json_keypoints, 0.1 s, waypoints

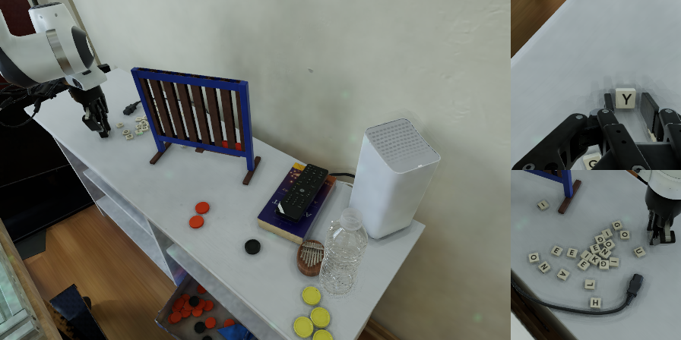R 390 301 14, 0 0 -100, 63 78 0, 33. Camera 181 -580 563, 49 54 -69, 71 -71 -5
{"arm": {"points": [390.1, 300.9, 134.4, 373.3, 279.9, 14.5, 406.7, 321.3, 14.3]}}

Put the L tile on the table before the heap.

{"arm": {"points": [404.5, 300.9, 164.4, 387.7, 280.2, 44.5, 420.6, 321.1, 44.3]}}
